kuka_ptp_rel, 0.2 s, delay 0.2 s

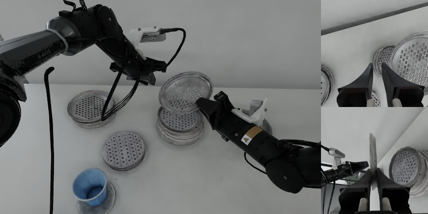R joints 32 98 -29 0 -56 69, 360 -71 163, 84 53 -14, 7 -36 -93, 12. L joints -17 116 -103 -25 56 9, 460 69 160, 32 -43 -84, -39 -87 30, 16. Camera 23 48 496, 70 -3 -71, -1 -100 3

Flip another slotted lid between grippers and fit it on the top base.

R: PTP_REL {A1 1.25, A2 -0.05, A3 0.13, A4 2.31, A5 -0.30, A6 -21.22}
R: GRIP(0.0)
L: PTP_REL {A1 0.09, A2 -0.03, A3 -0.04, A4 -0.04, A5 0.08, A6 0.07}
L: GRIP(16.3)
